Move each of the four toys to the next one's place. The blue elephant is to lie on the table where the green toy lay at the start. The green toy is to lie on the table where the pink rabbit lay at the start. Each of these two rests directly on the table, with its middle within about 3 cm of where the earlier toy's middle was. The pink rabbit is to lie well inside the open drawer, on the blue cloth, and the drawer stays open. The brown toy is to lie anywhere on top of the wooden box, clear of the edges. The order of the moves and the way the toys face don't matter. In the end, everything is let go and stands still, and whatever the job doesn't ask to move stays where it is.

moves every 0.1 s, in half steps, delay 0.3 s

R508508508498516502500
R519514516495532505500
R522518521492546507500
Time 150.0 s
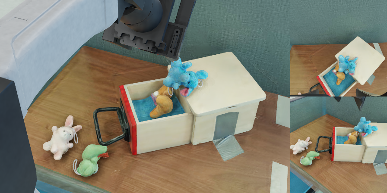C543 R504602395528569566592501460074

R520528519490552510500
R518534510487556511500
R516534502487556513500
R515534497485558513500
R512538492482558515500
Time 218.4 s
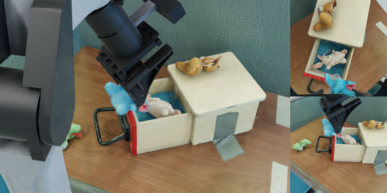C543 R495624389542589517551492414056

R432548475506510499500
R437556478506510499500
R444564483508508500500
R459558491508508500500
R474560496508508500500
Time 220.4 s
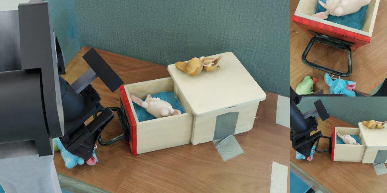C543 R473651382542588520551495414056

R513522489497498497519
R513522487495498497519
R513522487495500497510
R513522487
R511518486
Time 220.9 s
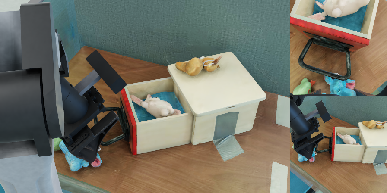C543 R473651382542588520551495414076

R508512493
R502504498
hold
hold
hold
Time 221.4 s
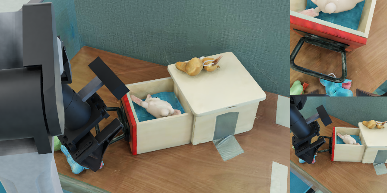C543 R475654380543588518551492414074

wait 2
R499484496
R496468491496500501500
R494452490
R492438492
R488422499
R486416497
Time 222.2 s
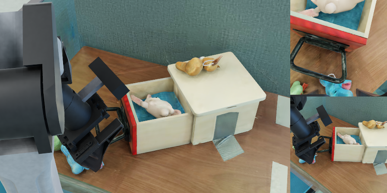C543 R475654379544588516551490415074

R481404492
R474396488
R470400489502502500500
R474410488504502501500
R484440482
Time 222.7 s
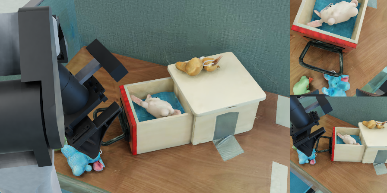C543 R474641380544588517552491415074

R492460482
R493472484
R494472490
R493472496
R492472498
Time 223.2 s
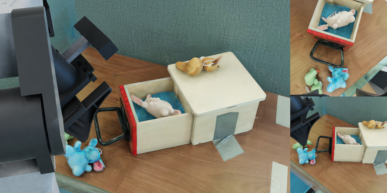C543 R471633379544588517552491415074

R492474500
R494484499
R498494498
hold
hold
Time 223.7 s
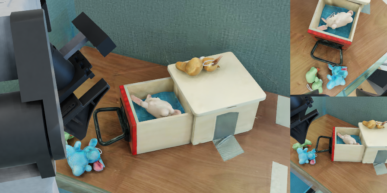C543 R470630379543588519551493414074

hold
hold
hold
hold
hold
